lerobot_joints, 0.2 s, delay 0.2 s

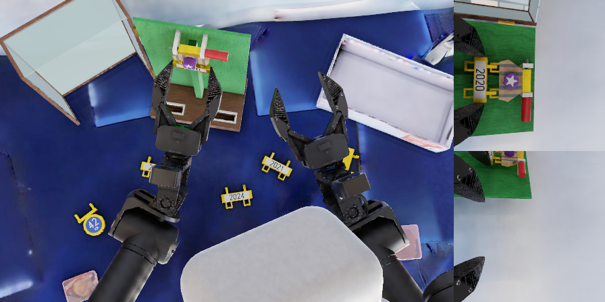R joints 23 -16 17 -103 -4 -34 -9, 428 -140 252, 94 20 26, 21 -98 0, 80. L joints 0 19 -37 -86 7 -38 18, 484 47 249, 89 -31 34, -33 -94 1, 68. Camera 151 33 1132, 18 -3 -98, -15 -99 0
{"right_j1.pos": 22.8, "right_j2.pos": -16.1, "right_j3.pos": 17.3, "right_j4.pos": -103.1, "right_j5.pos": -3.6, "right_j6.pos": -34.0, "right_j7.pos": -8.7, "right_grip.pos": 87, "left_j1.pos": 0.2, "left_j2.pos": 19.1, "left_j3.pos": -36.5, "left_j4.pos": -85.6, "left_j5.pos": 7.2, "left_j6.pos": -38.2, "left_j7.pos": 18.5, "left_grip.pos": 73}

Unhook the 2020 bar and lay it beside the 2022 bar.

{"right_j1.pos": 22.8, "right_j2.pos": -16.1, "right_j3.pos": 17.3, "right_j4.pos": -103.1, "right_j5.pos": -3.6, "right_j6.pos": -34.0, "right_j7.pos": -8.7, "right_grip.pos": 88, "left_j1.pos": 0.6, "left_j2.pos": 19.0, "left_j3.pos": -36.5, "left_j4.pos": -86.3, "left_j5.pos": 6.7, "left_j6.pos": -37.7, "left_j7.pos": 19.2, "left_grip.pos": 61}
